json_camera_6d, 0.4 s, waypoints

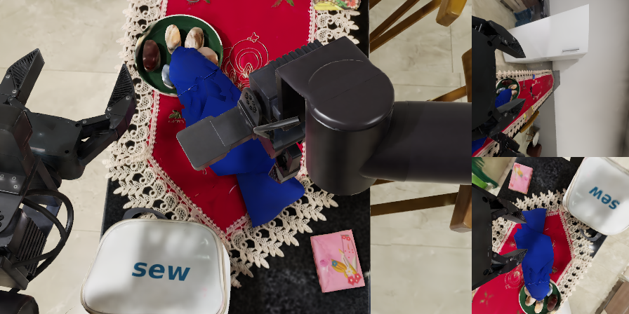R 41 -12 833, -6 26 96, -48 -86 20, 71. L -183 -126 700, 19 -84 50, 98 18 -6, 103. Camera 846, -2 -30 -95
{"right": {"position": [0.041, -0.012, 0.833], "rotation": [-0.877, 0.446, -0.176, -0.476, -0.857, 0.200], "gripper": 0.071}, "left": {"position": [-0.183, -0.126, 0.700], "rotation": [0.038, -0.507, -0.861, 0.981, 0.184, -0.065], "gripper": 0.103}}

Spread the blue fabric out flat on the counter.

{"right": {"position": [0.027, -0.006, 0.840], "rotation": [-0.825, 0.544, -0.155, -0.565, -0.786, 0.252], "gripper": 0.070}, "left": {"position": [-0.183, -0.126, 0.700], "rotation": [0.038, -0.507, -0.861, 0.981, 0.184, -0.065], "gripper": 0.103}}
